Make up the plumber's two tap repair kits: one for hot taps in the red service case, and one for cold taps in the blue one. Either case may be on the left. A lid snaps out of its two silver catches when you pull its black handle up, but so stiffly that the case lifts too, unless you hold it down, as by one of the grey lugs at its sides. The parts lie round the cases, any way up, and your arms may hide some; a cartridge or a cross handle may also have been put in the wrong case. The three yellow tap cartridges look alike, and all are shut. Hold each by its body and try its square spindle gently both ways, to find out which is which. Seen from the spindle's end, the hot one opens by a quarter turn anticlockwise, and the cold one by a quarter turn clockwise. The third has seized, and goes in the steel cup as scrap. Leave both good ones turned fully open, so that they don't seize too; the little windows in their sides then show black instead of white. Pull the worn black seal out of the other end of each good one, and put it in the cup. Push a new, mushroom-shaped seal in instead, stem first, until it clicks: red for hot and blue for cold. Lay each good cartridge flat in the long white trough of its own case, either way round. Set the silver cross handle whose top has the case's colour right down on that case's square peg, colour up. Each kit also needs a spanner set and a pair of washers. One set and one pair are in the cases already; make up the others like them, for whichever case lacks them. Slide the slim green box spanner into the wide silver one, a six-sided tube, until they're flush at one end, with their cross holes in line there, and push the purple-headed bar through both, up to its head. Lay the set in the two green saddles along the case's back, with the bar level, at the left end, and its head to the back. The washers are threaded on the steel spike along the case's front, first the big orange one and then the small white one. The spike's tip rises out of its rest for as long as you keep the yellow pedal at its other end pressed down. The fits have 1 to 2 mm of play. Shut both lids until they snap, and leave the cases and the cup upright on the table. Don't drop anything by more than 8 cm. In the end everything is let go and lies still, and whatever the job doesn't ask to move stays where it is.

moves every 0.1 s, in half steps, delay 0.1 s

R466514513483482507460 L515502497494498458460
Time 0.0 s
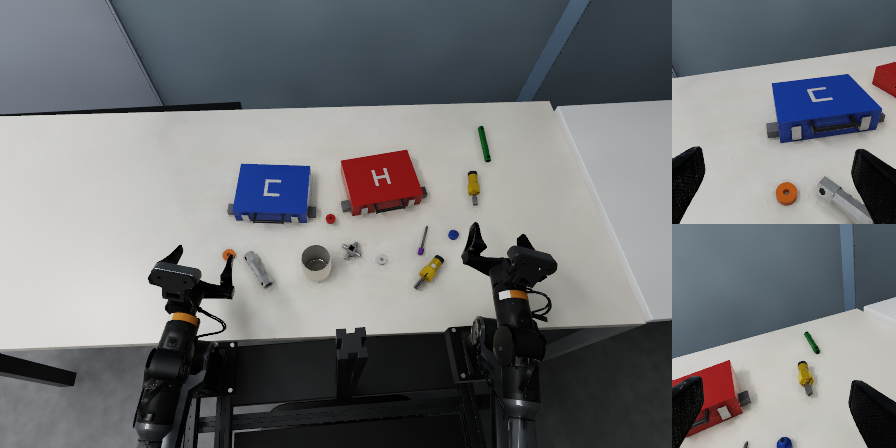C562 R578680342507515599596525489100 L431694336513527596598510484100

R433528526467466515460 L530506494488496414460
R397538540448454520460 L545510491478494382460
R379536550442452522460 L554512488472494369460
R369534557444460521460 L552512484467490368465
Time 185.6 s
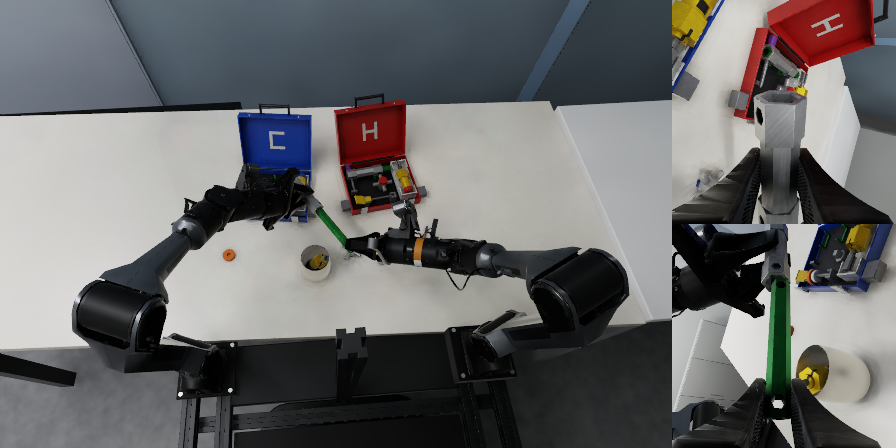C562 R505692340409533525540587528018 L483693371567554551543416533024

R500500493
R496496491
R495494489
R496490491
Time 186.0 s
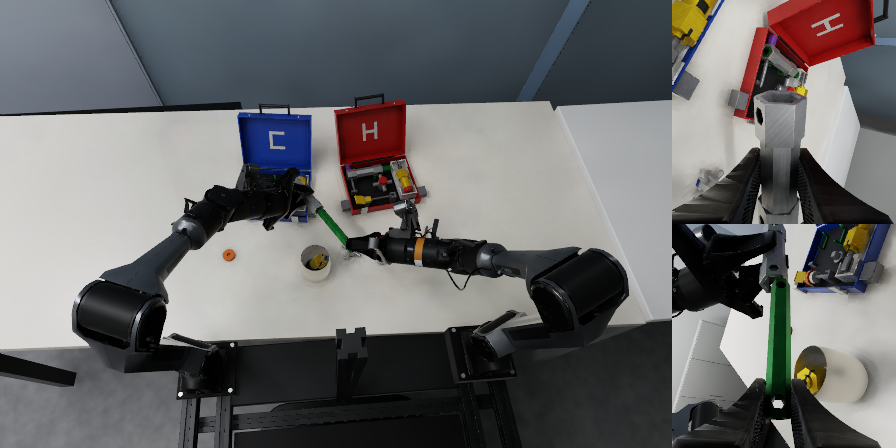C562 R505692340409533526540587528018 L483693371567554551543416533024

R499488491
R501488494
R503490498
R503494498
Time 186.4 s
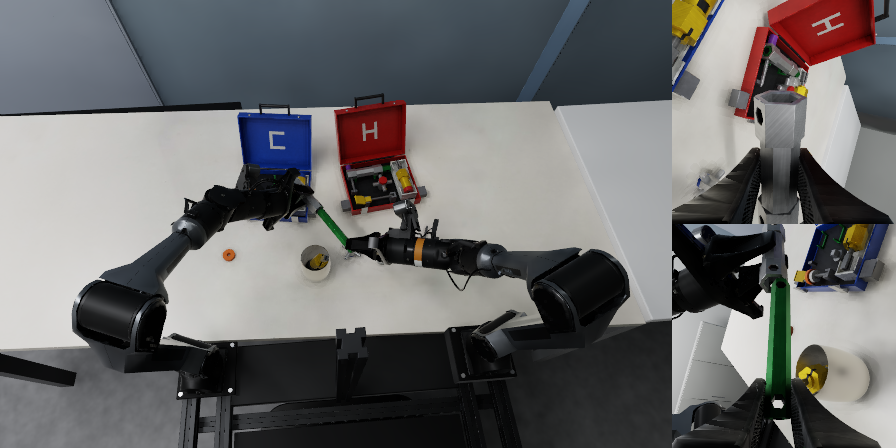C562 R505692340409533525540588527018 L483693371568554551543416533024

R503498501
R499498498
R497500495
R493494497
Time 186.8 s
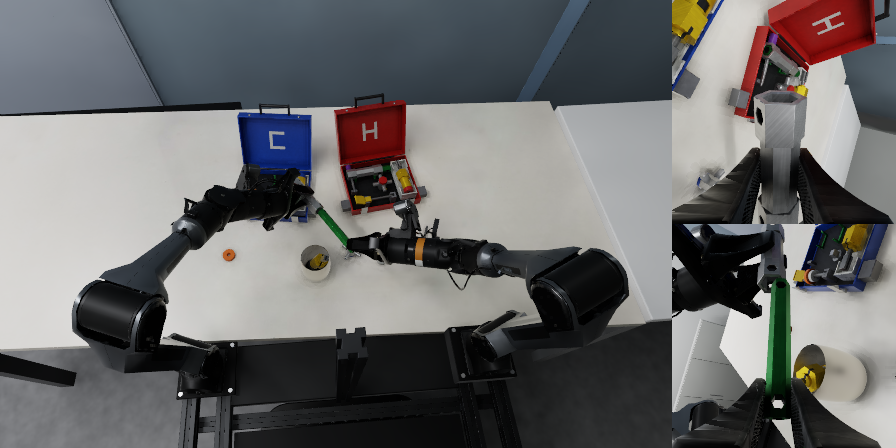C562 R505692340409533525540587528018 L483693371567554551543416533024

R493490500
R494490499
R494490499
R494490499
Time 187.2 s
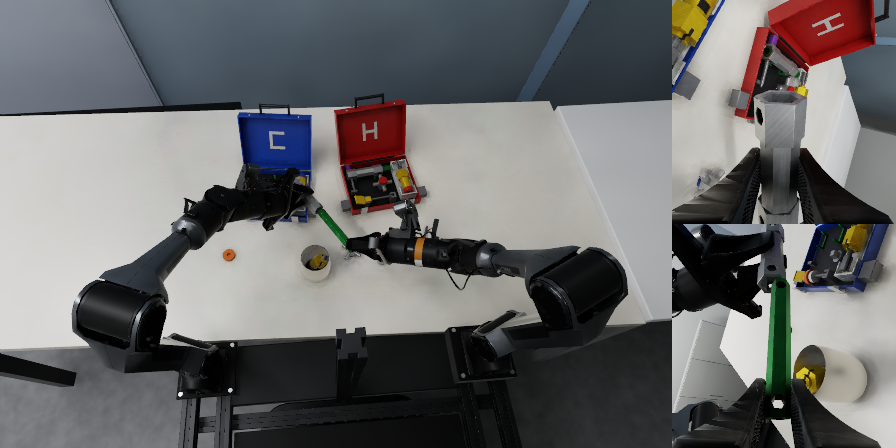C562 R505692340409533525540588528018 L483693371567554551543416533024

R494490499
R494492499
R494492499
R494492499
R494492499
R494492499
R494492499
R494492499
R494492499
R494492499
R498492494
R504492488
R506492484
R510492479
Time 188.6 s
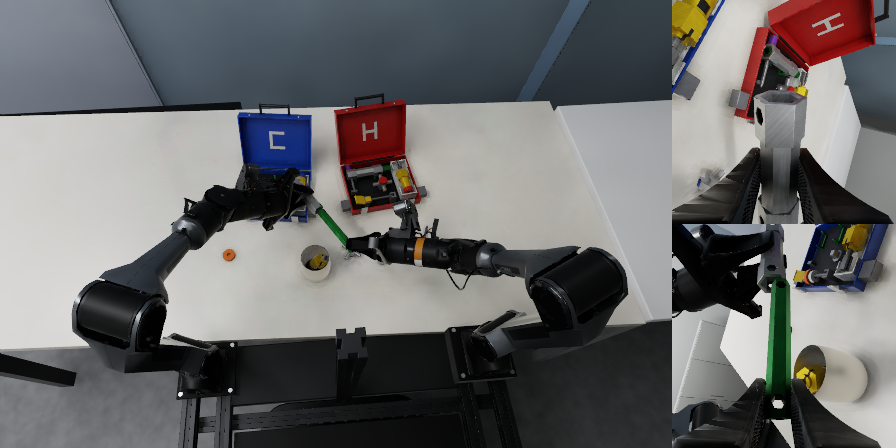C562 R505692340409533525540588527018 L483693371568554550543416532024

R508492483
R505492487 L498500504
R504492488 L494500506
R502494489 L494500506
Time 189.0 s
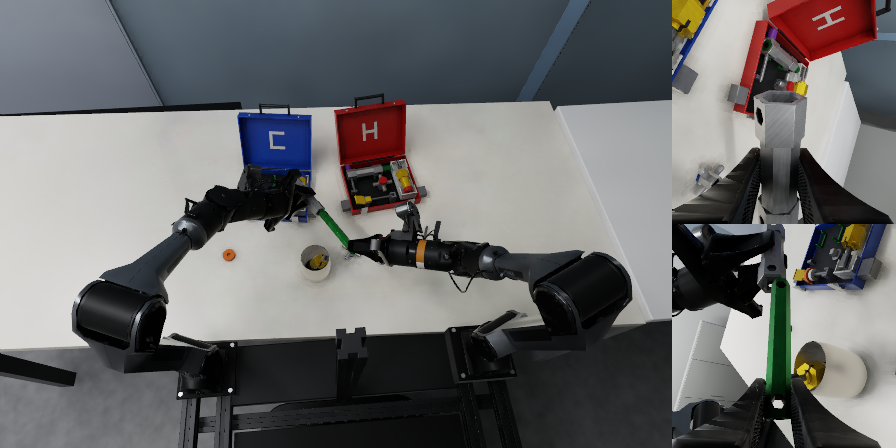C562 R506692339409533525540588527018 L484693370568554549543416533024

R502494489 L494500506
R502494489 L494502506
R503494491 L494500506
R502494492 L493500507
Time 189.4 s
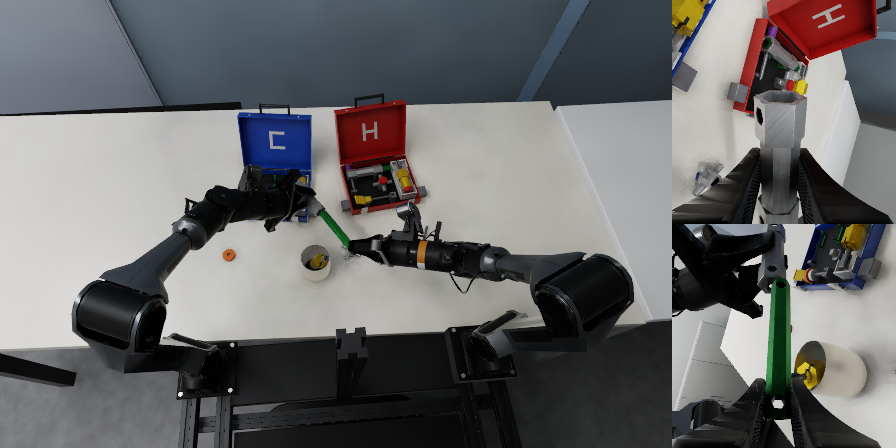C562 R507692339409533526540588527018 L484693369569554549542416533024

R499496491 L493502507
R497498492 L493502507
R497498492 L493500507
R497500492 L493502507
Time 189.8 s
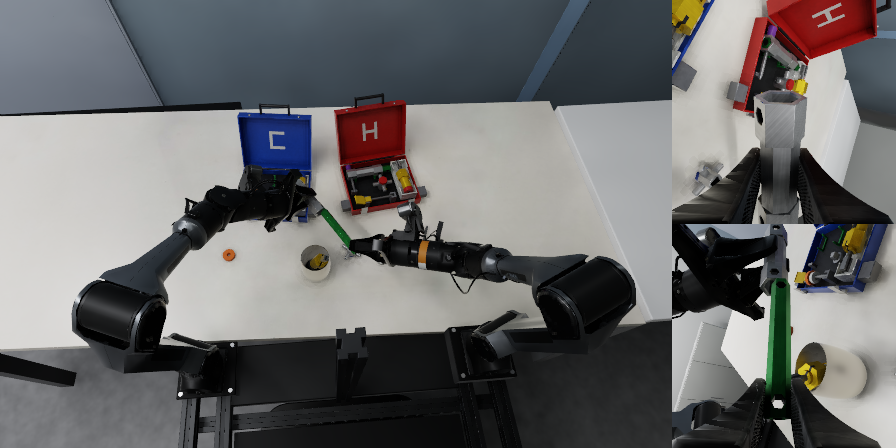C562 R507691339409532526539588528018 L485693369569554549543416533024

R498502494 L494500506
R498502494 L494500506
R499504496 L494500506
R499504496 L494500506
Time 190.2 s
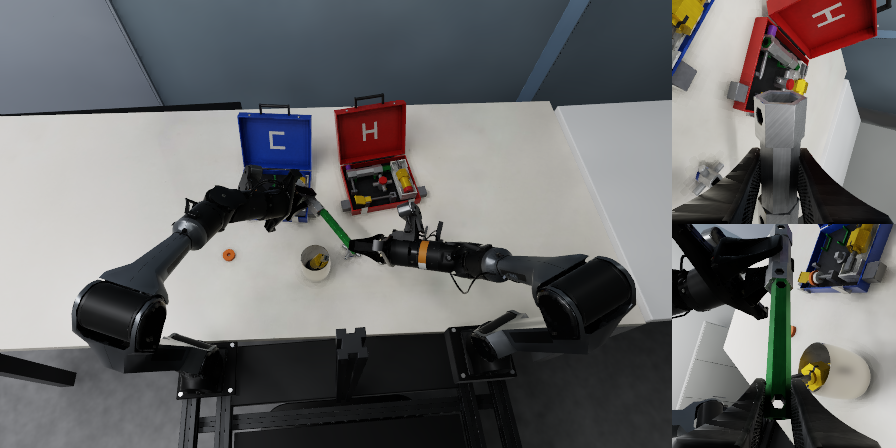C562 R507691338409532526539588529018 L485693369569554549543416532024

R499504496 L496500505
R501504497 L496500505
L496500505
L495500503
L498500504
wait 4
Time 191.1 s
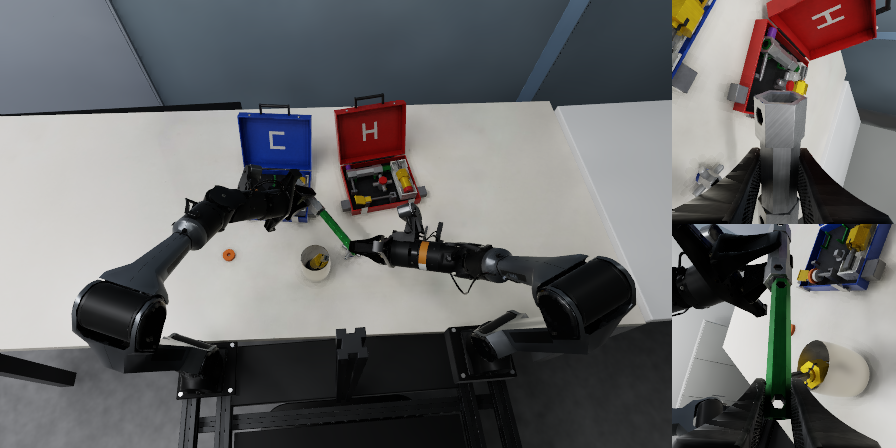C562 R507691338409532525539588529018 L484693370569554549543416533024

hold
R494500499
R489498495503500501490
R489500502
R492502510
R498504516
R501504516
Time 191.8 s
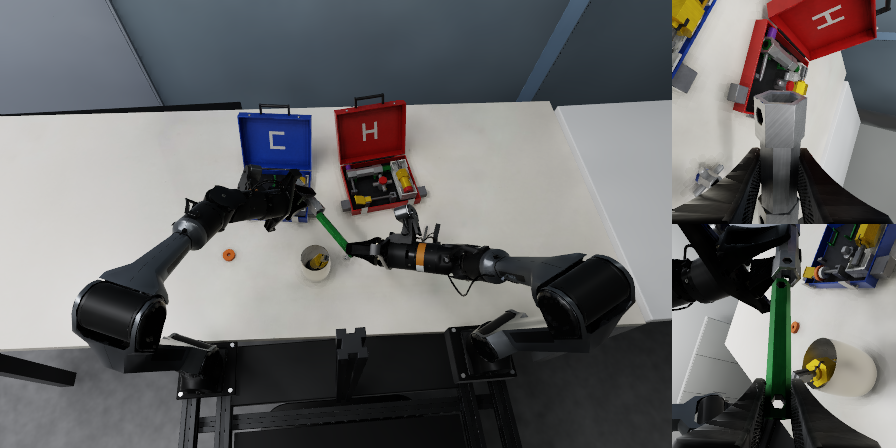C562 R505691337408531524538587531018 L484693370569554549543416533024

R499504513
R496502512
R494498509
R491494508
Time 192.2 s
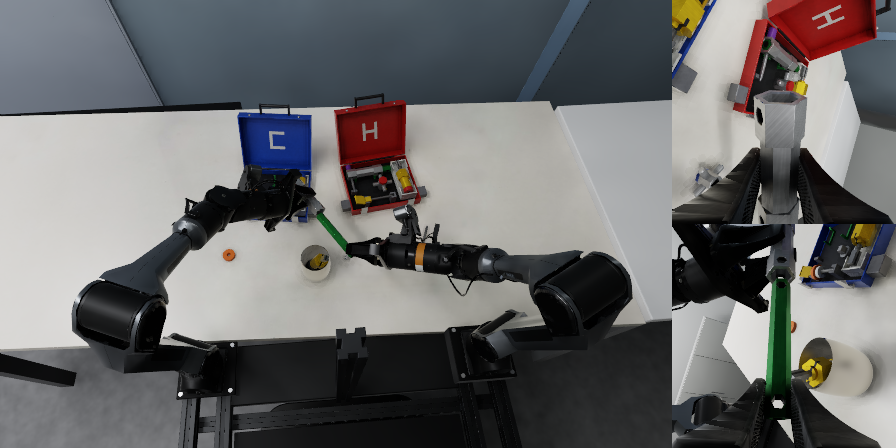C562 R505692337408532525538587530018 L484693370569554549543416533024

R495492511
R499490513
R502490518
R502490518
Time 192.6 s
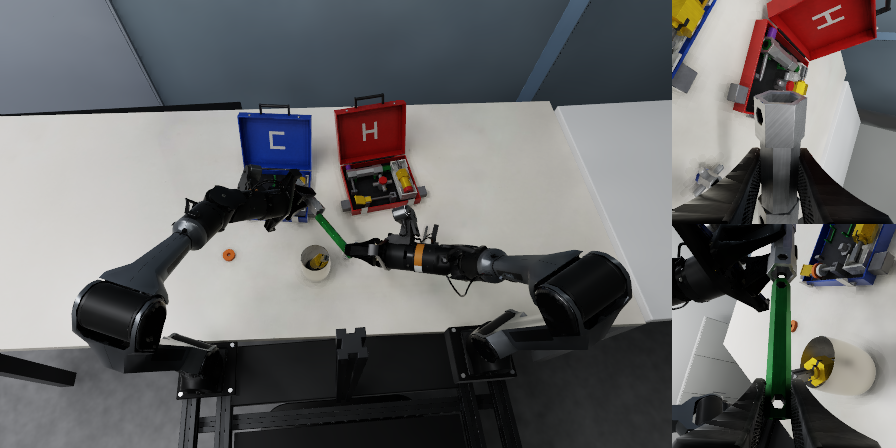C562 R504692337408532524538588529018 L484693370569554549543416533024

R503494519
R504498517
R500498514
R494500509
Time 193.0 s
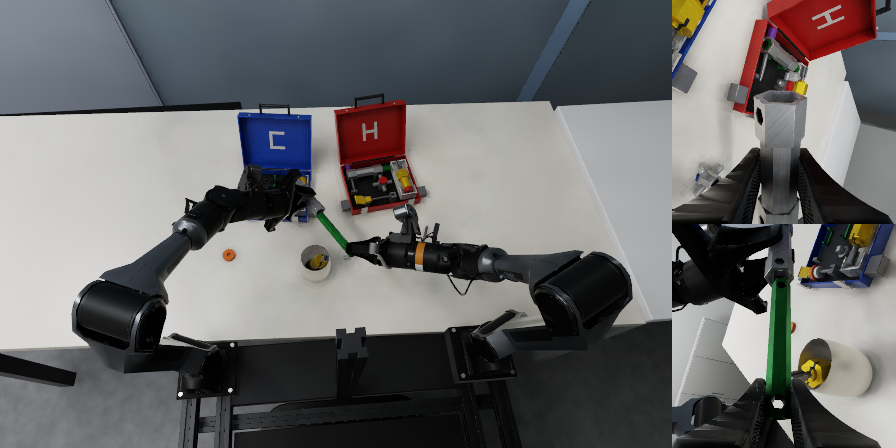C562 R505692338409532525539587530018 L484693370569554549543416533024

R493496512
R491490516
R493490514
R493492514
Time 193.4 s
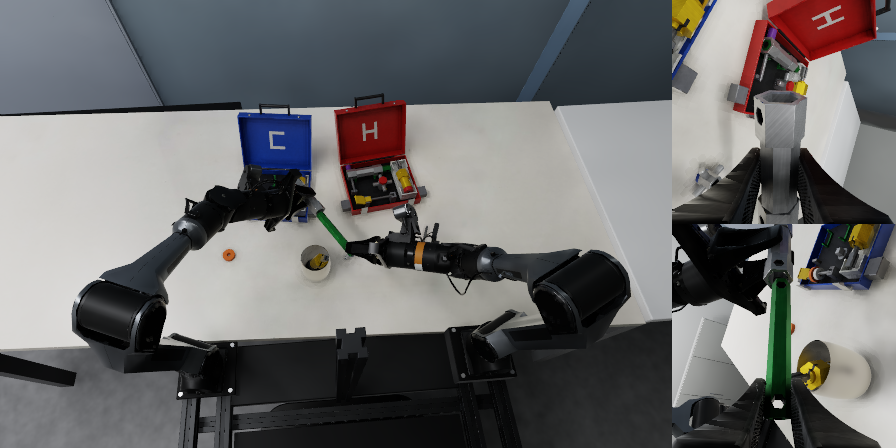C562 R505692338409532525539587530018 L484693370568554550543416533024

R495494513
R496494512
R496494512
R496496512
R498496511
R498496508 L501502497
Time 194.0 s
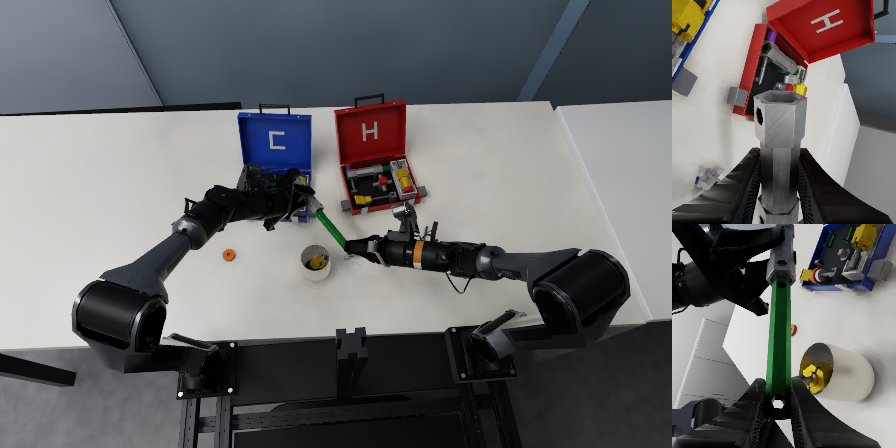C562 R504691339409532525539587530018 L484692371568553551542415532024

R500498507 L502502496
R499498506 L502502496
R499498503 L504502495
L504502495
L504502495
R503498498 L504502495
R507498493 L504502495
R511498488 L504502495
R513498484 L504502495
